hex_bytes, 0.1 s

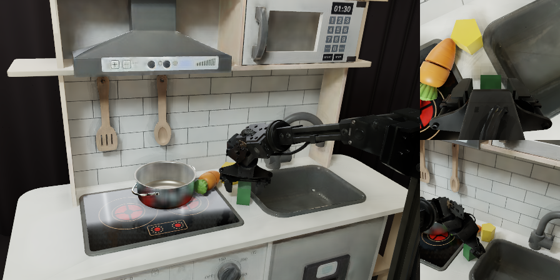R 83 351 639, 6 85 52, 99 0 -11, 46. Camera 384, 2 37 93, 100 -4 0

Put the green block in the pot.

7FA7F77FE8008008001DE
